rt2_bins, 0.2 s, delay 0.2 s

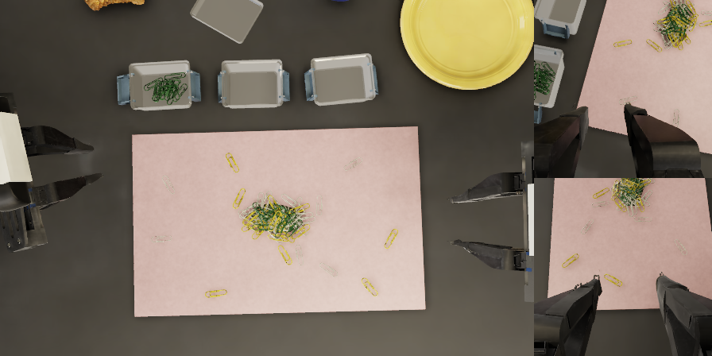R 2 -195 182, 0 72 -69, 100 -1 -1, 40. L 65 198 177, 17 -69 -70, -97 -25 1, 25. Camera 3 -3 862, 7 2 -100, 0 -100 -2

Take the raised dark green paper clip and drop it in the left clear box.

1 128 128 128 128 128 128 93 128 128 128 128 128 128 150
